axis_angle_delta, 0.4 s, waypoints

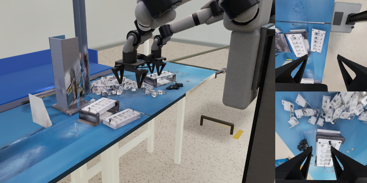R 516 -212 82, -1 1 -100, 98 -19 -1, 53. L 364 212 169, 0 1 -100, -100 -7 0, 89. Camera -277 1014 537, 56 -75 -36, -80 -60 1

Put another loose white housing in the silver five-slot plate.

right position: -10.1 6.6 -2.0; rotation: -0.03 -0.02 1.00 27.1; gripper: 5.4
left position: 12.6 3.7 -2.4; rotation: -0.27 -0.08 0.96 2.6; gripper: 8.9
